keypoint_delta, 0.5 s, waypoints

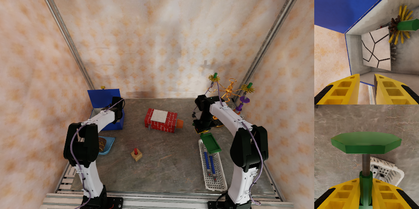R 250 694 436, 0 100 -2, 97 0 26, 14. L -344 695 560, -64 62 46, 64 76 -14, 20. Camera 823, -1 72 69, 100 1 0

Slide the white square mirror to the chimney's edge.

R500500500513500503487500496 L564469493550529502516521506
